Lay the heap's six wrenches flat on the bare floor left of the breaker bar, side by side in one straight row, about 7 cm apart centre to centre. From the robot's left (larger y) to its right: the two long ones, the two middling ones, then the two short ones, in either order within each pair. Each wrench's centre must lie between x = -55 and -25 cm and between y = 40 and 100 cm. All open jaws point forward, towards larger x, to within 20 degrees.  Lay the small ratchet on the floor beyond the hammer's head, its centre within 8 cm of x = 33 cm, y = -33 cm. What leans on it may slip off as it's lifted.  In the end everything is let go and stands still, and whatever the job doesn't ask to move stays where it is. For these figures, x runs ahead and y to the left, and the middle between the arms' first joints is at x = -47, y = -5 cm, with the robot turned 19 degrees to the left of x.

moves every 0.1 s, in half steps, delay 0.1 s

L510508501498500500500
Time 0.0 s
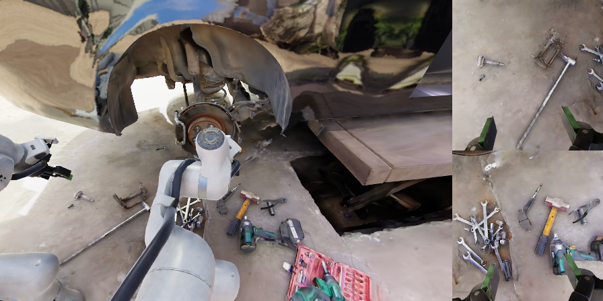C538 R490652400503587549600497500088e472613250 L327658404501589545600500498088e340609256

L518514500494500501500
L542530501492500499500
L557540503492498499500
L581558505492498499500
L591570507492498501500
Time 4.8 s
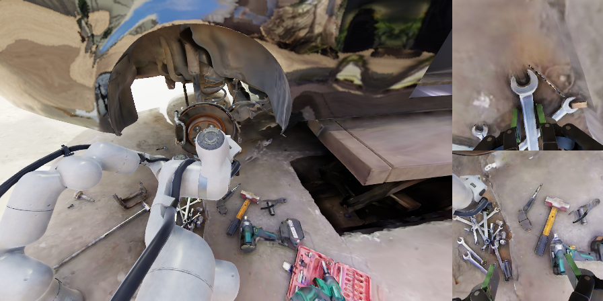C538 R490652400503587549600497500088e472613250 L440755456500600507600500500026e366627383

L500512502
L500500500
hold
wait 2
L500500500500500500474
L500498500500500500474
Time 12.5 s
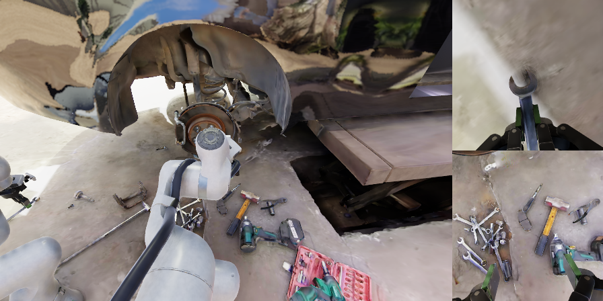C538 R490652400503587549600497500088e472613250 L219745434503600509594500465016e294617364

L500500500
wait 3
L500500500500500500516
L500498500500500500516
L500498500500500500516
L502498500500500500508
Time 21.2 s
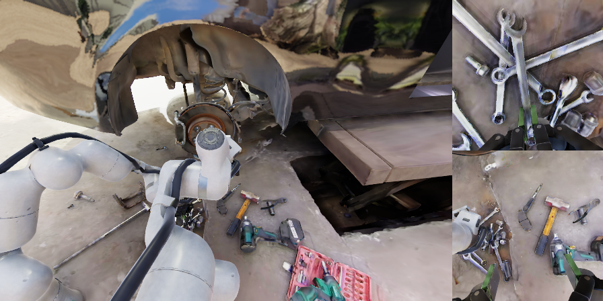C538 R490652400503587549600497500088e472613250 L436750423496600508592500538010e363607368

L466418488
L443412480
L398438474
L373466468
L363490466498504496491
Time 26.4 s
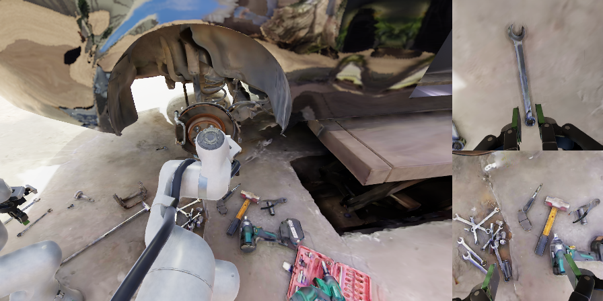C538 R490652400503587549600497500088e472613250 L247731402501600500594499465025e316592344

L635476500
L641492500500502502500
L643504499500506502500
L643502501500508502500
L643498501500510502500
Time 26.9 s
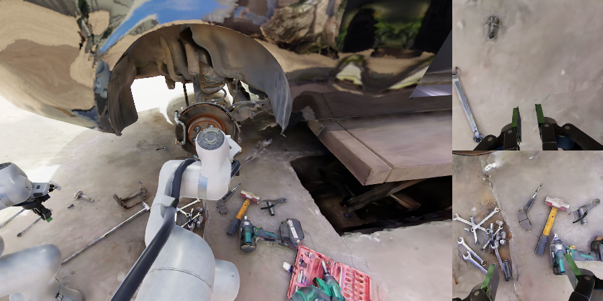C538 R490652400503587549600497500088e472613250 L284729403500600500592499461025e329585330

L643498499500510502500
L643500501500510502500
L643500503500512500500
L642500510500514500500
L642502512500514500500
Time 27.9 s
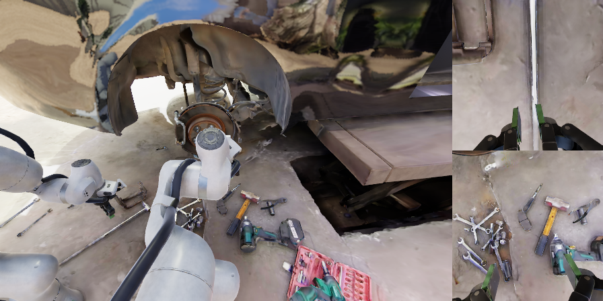C538 R490652400503587549600497500088e472613250 L359729411499600499578500438025e343585328

L634508541498516500500
L628508545498514502500
L631510549498514502500
L631510555500512502500
L628512560498512502500
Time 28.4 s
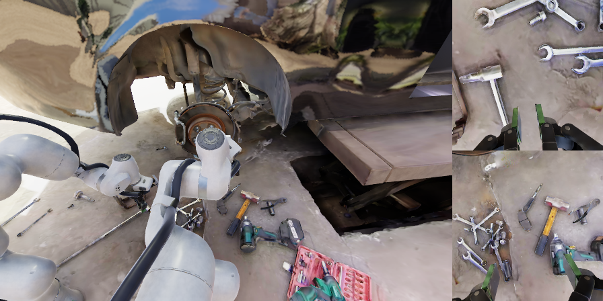C538 R490652400503587549600497500088e472613250 L395731422500600499569500427025e350590345

L626512562498512502500
L628512564498512502500
L624512560500510502500
L622514560500508504500
L603526552
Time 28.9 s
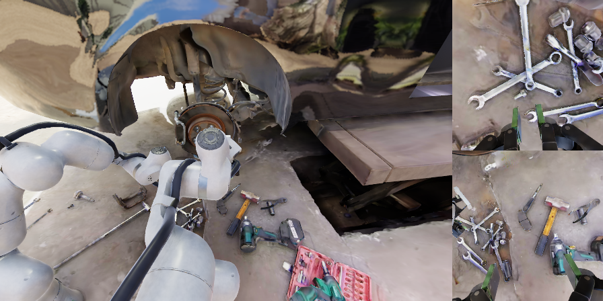C538 R490652400503587549600497500088e472613250 L428734438500600499560499420025e361603364

L586538546
L548552529
L524556517
L503544506
L501530506
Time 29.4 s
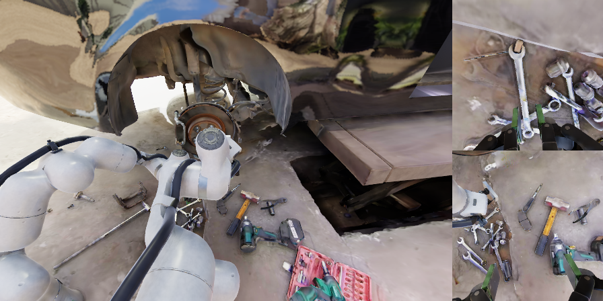C538 R490652400503587549600497500088e472613250 L441745444499600498560499420025e370616373

L498512502
hold
hold
hold
hold
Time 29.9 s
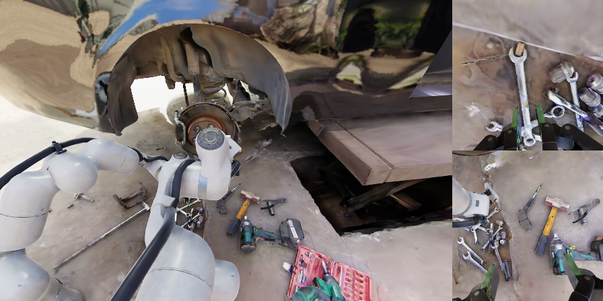C538 R490652400503587549600497500088e472613250 L441748444499600499560500420025e371618374

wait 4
L498504502500502500500
L496510502
L494512503
L496514504
L498514504
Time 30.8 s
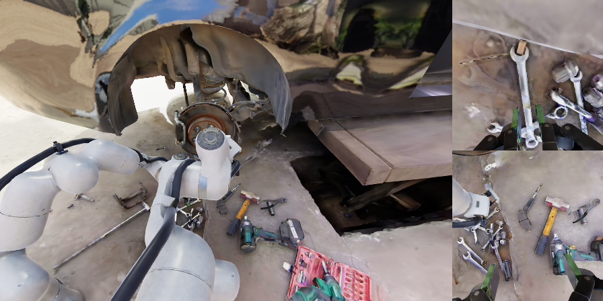C538 R490652400503587549600497500088e472613250 L440749444498600499560500420025e371619375

L500514502
L500514502
L500512502
L500512502
L502512500
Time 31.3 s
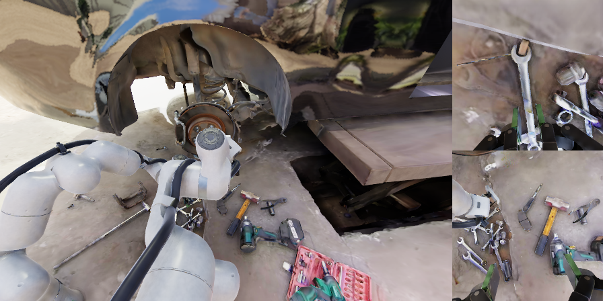C538 R490652400503587549600497500088e472613250 L439753445498600499560500420025e371620376

L502512500
L502512502
L500512502
L500510502
L502510500
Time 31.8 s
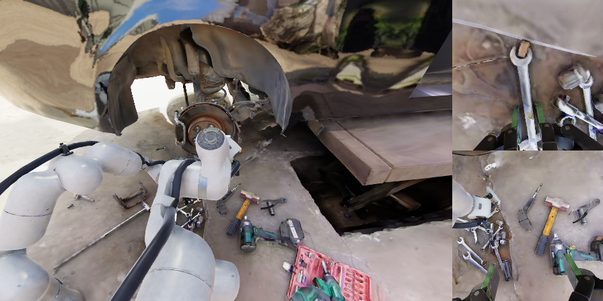C538 R490652400503587549600497500088e472613250 L439756445498600499559500420025e372622377

L502512500
L502514502
L500500500
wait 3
L500500500500500500476
L500498498500500500476
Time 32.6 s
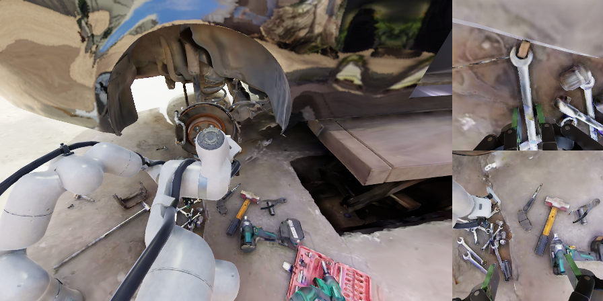C538 R490652400503587549600497500088e472613250 L439756445498600499560501420022e372622377

L500498498500500500479
L500500498500500500488
L500500498500500500489
L500500498500500500489
hold
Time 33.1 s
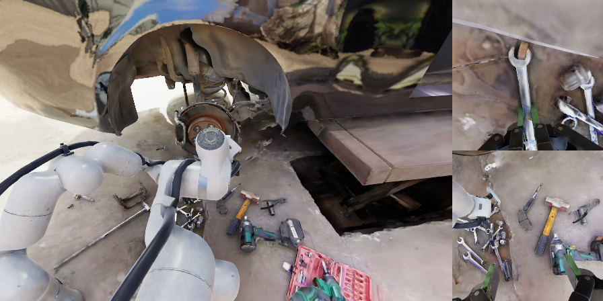C538 R490652400503587549600497500088e472613250 L439756445498600499560501420012e372622377

L500488498
L500476498
L498446496
L497428492
L469412479
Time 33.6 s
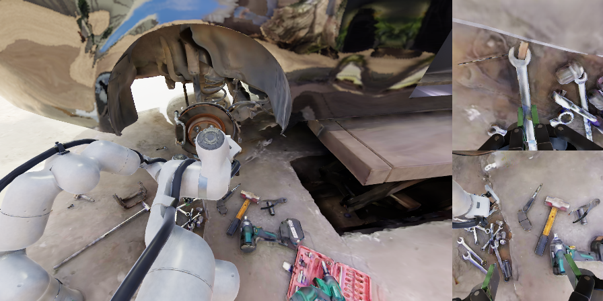C538 R490652400503587549600497500088e472613250 L439747444498600500560501420012e369616373

L446408468
L404436451
L382464441
L370490435500496498490
L374488438502492496490
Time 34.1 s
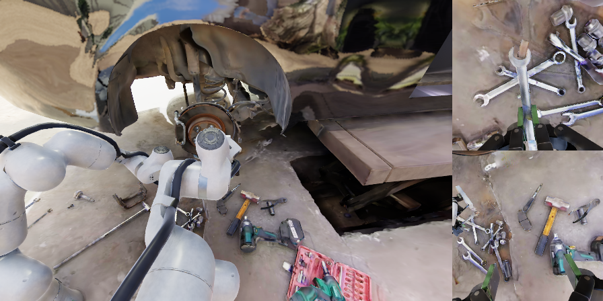C538 R490652400503587549600497500088e472613250 L415733433497600499561501421012e357598358

L376484438502490498490
L376486438502488498490
L374488442502488498490
L373488446502488496490
L369488451502486498490
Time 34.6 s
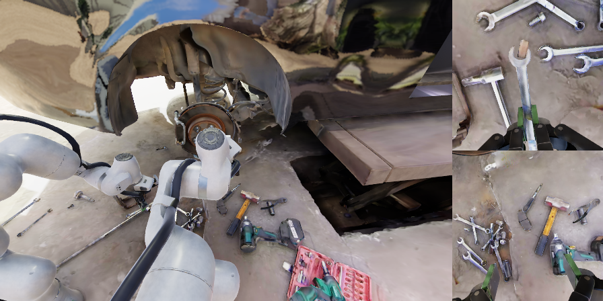C538 R490652400503587549600497500088e472613250 L381730418499600500570501428012e347587338

L370490455502486498490
L371492461502486498490
L367494465502484498490
L364494472502484498490
L364494474502486498490
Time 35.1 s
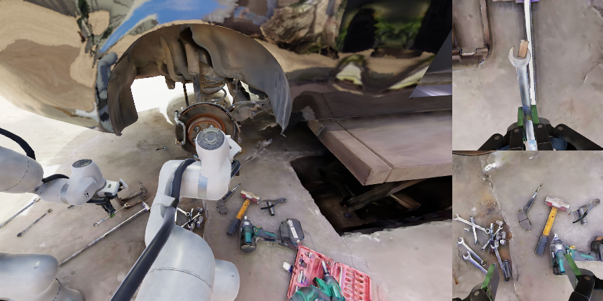C538 R490652400503587549600497500088e472613250 L346728408500600501580501440012e341584322

L361496480502486498490
L361496484502486500490
L360498492502486500490
L358500494502486500490
L361502500502486500490
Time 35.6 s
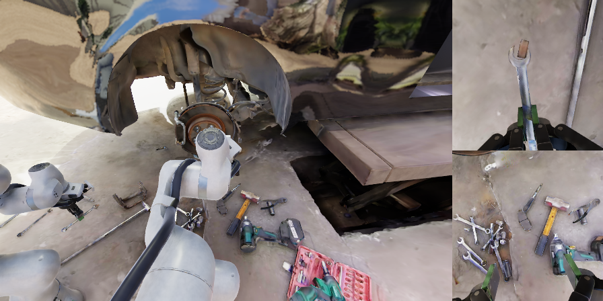C538 R490652400503587549600497500088e472613250 L309727403501600503588501452012e335584320

L363504502500486500490
L373502503500488498490
L381502502500490498490
L398504502502492498490
L403508501500492498490
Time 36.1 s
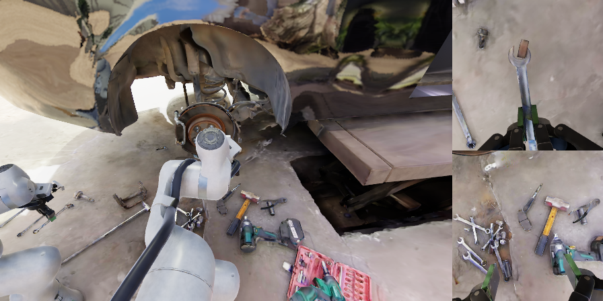C538 R490652400503587549600497500088e472613250 L277728403501600504593501463012e328586330

L422526501
L436540503
L466552506
L480552504
L495544505
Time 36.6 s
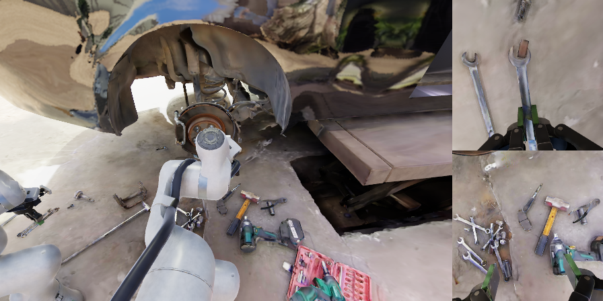C538 R490652400503587549600497500088e472613250 L264738402502600503594500465012e321590342

L496538504
L496524504
L498516504
L498506504
L498504504
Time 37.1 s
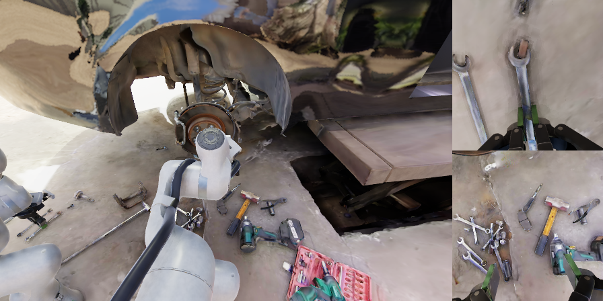C538 R490652400503587549600497500088e472613250 L263744402502600504594500465012e319593348

L498500504
hold
hold
hold
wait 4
L500500500500500500515
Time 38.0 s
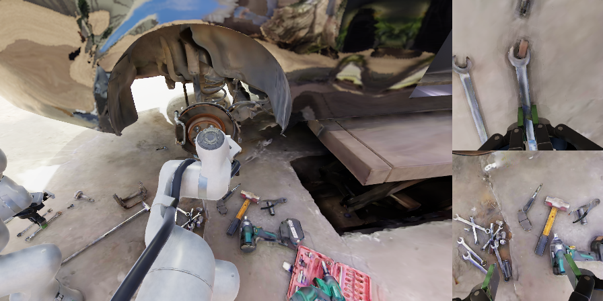C538 R490652400503587549600497500088e472613250 L263744403502600504594500465012e318593348

L500498500500498500515
L500486500500498500515
L500476500500500500506
L506448497
L514428496
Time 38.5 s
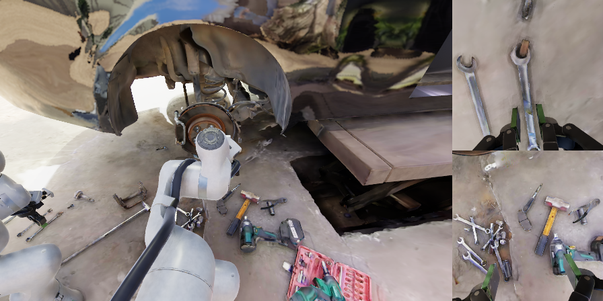C538 R490652400503587549600497500088e472613250 L263739403502600504594500465027e321591343

L560428497
L600444496
L635478498500488502500
L641494500500478502500
L645504499500472502500
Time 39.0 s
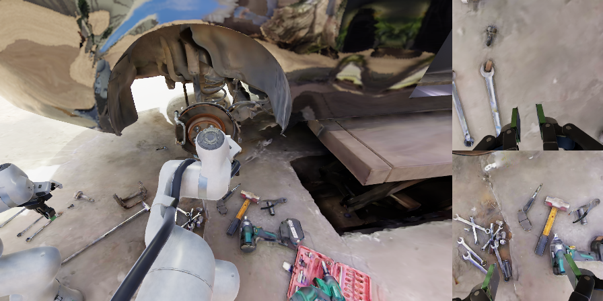C538 R490652400503587549600497500088e472613250 L288728404502600504596499473027e330585327

L647502501500468502500
L645498501498462502500
L645500503498460502500
L646502511498458500500
L645504515500454500500
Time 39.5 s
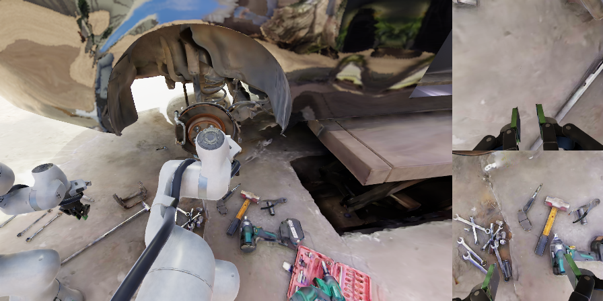C538 R490652400503587549600497500088e472613250 L323728405500600503600500503027e338584320

L642504524500454500500
L643506532500454500500
L640508542498452500500
L637510548498452500500
L632510559498454502500
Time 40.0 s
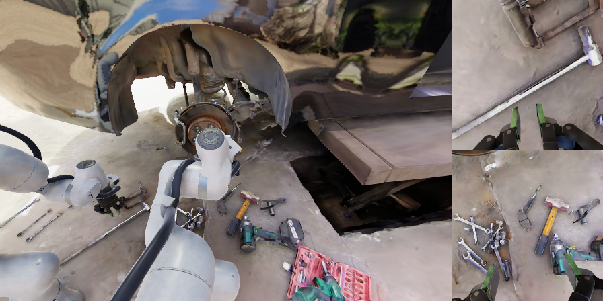C538 R490652400503587549600497500088e472613250 L364729414500600503587499550027e345585330

L628512566498456502500
L621514574498458502500
L618514579498460500500
L616516581498464502500
L612518580498468502500
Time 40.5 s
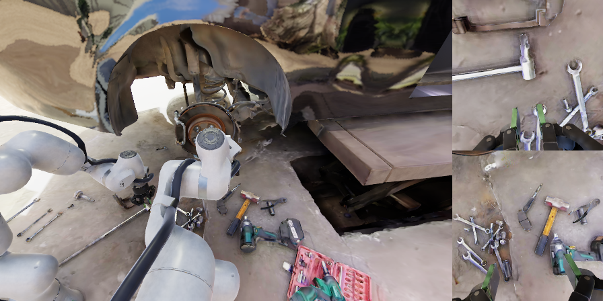C538 R490652400503587549600497500088e472613250 L397733433500600501562500579027e349594353

L595530569500474502500
L577540559500480502500
L545552537500490502500
L525556521
L503544508
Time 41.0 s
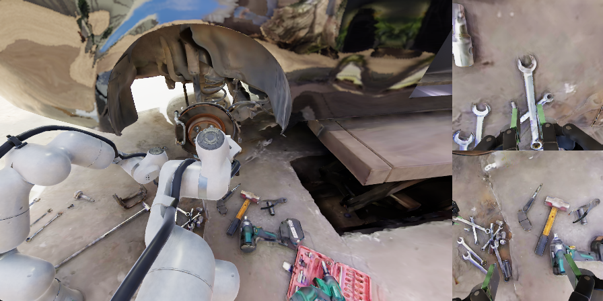C538 R490652400503587549600497500088e472613250 L414744445499600499550501587027e356606369

L499530506
L498510502
hold
hold
hold
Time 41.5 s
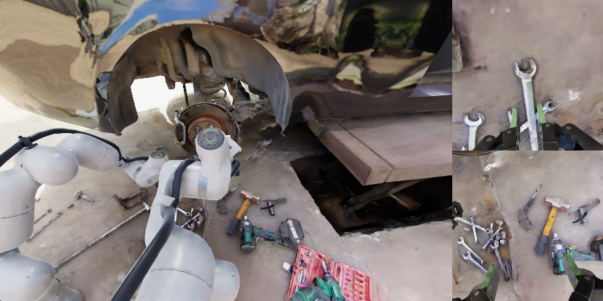C538 R490652400503587549600497500088e472613250 L414747445499600500550501587027e358609372

hold
hold
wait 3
L498504502
L496510504
L497512506
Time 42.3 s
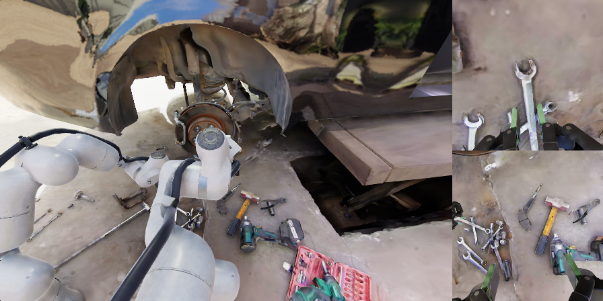C538 R490652400503587549600497500088e472613250 L414748445499600500550500587027e358609372

L499514506500502500500
L499514506
L498514504
L500514504
L502514504
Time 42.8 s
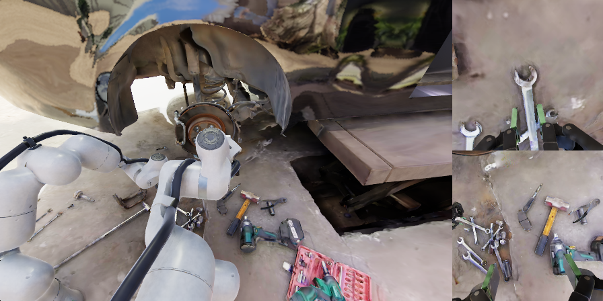C538 R490652400503587549600497500088e472613250 L413751446499600500550500586027e358611374

L502514502
L502514502
L500510502
L500510502
L500512502
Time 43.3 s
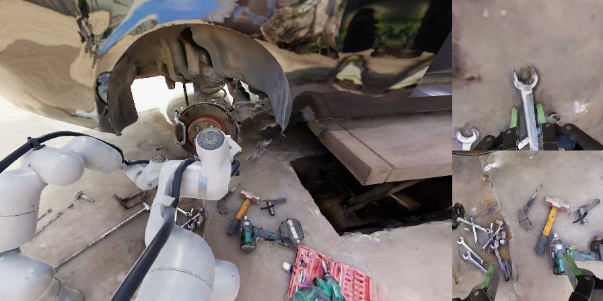C538 R490652400503587549600497500088e472613250 L413754446499600500551500586027e359613375

L502514502
L502512504
L502512502
L502516502
L500500500
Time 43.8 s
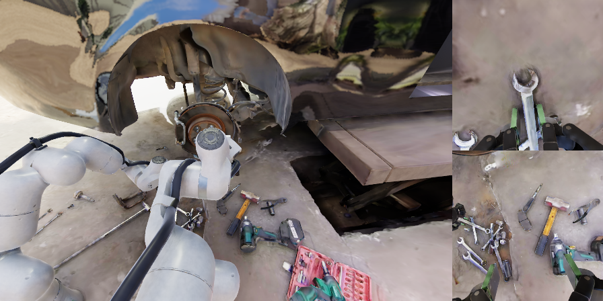C538 R490652400503587549600497500088e472613250 L413755446498600500550500586027e359613376

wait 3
L500500500500500500474
L500498500500500500474
L500498500500500500477
L500500498500500500486
L500500500500500500486
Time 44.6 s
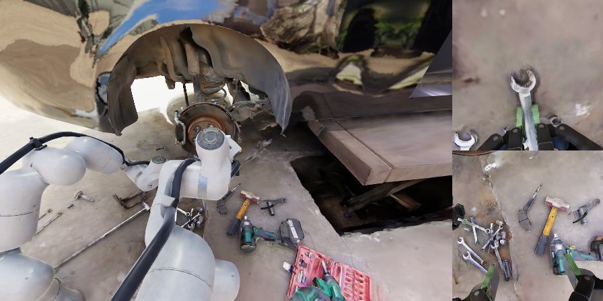C538 R490652400503587549600497500088e472613250 L413755446498600501550500586014e359612375

L500500500500500500486
L500488498
L500474498
L497444494
L495426491
L468412471
L444410454
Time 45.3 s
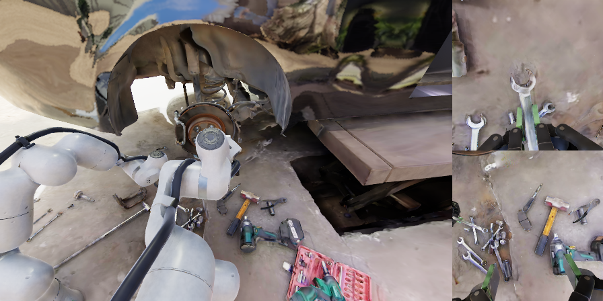C538 R490652400503587549600497500088e472613250 L411741445498600501550500586014e356604367

L409438430
L392466418498504498490
L383488413500512498490
L384484419500520498490
L382480423500526498490
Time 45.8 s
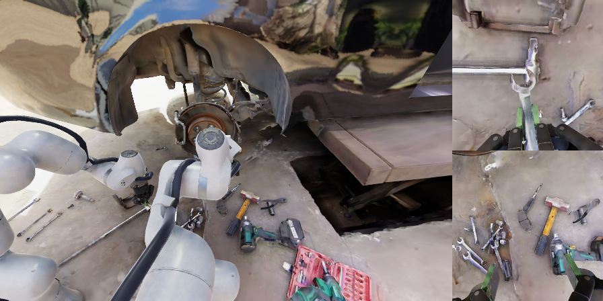C538 R490652400503587549600497500088e472613250 L383731425498600501557501582014e347590345

L379484430500528498490
L369488447500530498490
L366490457500534500490
R494510503496502500500 L362490474500536498490
R491518505492502501500 L361494478500536498490
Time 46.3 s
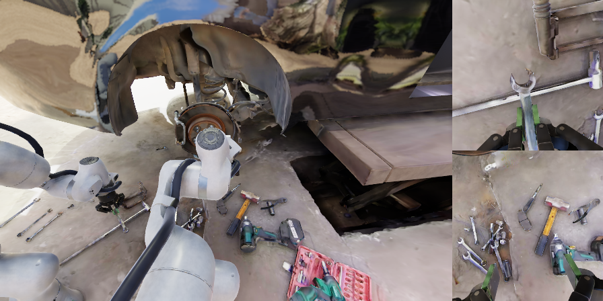C538 R490652400503587549600497499088e472611252 L349728412498600500579501562014e342584327

R480538514488502501500 L358494492500538498490
R472550521486504502500 L359496500500540500490
R459572531486504502500 L358498511498542500490
R452586536486504502500 L357502517498542500490
R444602541484504504460 L358502525498540498490
